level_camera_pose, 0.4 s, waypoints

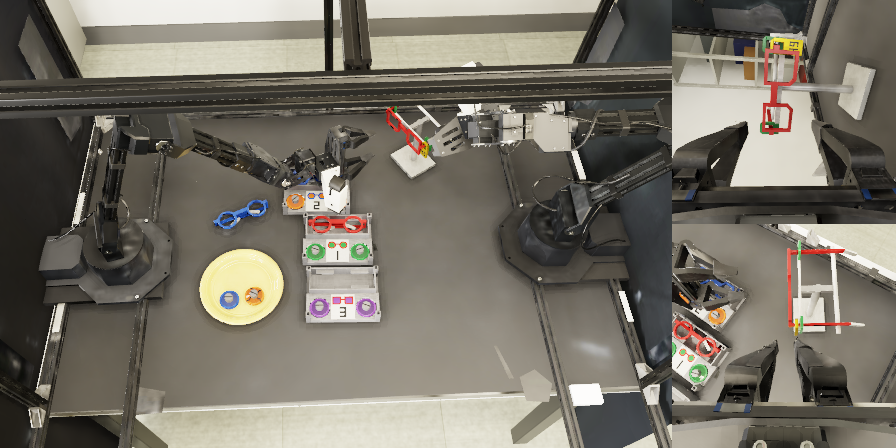R 213 929 773, -38 74 55, 83 2 56, 16. L 76 1023 819, 89 11 45, -5 99 -13, 62. Camera 1175, 0 86 52, 100 0 0
R553732443462574555583502556016 L519756455589511545495599487062

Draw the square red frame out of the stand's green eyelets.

R553733443462574556583501556016 L528757462587501549499600499063
